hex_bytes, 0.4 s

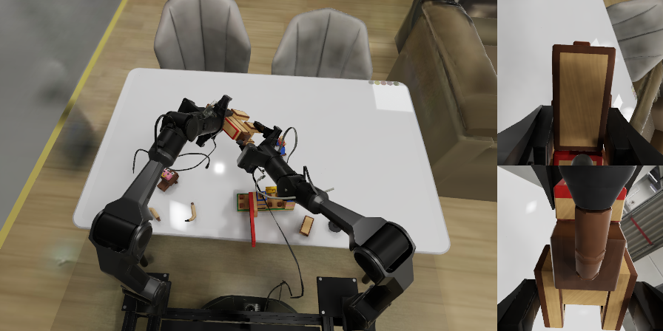R 8 715 518, -48 22 85, 52 -71 48, 63. L -70 680 552, 36 68 64, 53 -71 46, 31. Camera 960, 0 86 51, 100 0 0

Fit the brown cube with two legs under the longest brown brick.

7F27F18058008008002BF7F67FF804800800800FFF
